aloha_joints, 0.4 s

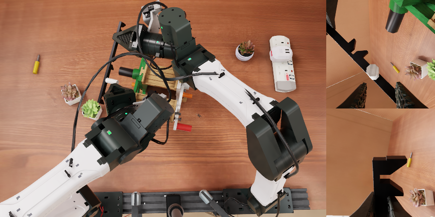R joints 34 111 83 10 -34 63, 418 133 254, 35 90 -25, 18 -33 -93, 12. L joints -50 70 59 -51 -54 45, 273 140 239, 79 32 -52, -55 0 -83, 27. Camera 27 19 880, 30 0 -95, -3 -100 -1
[-0.874, 1.219, 1.023, -0.895, -0.950, 0.780, 0.29, 0.589, 1.931, 1.446, 0.175, -0.601, 1.103, 0.13]

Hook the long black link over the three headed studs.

[-0.900, 1.232, 1.072, -0.928, -0.970, 0.739, 0.29, 0.585, 1.926, 1.438, 0.185, -0.603, 1.106, 0.00]
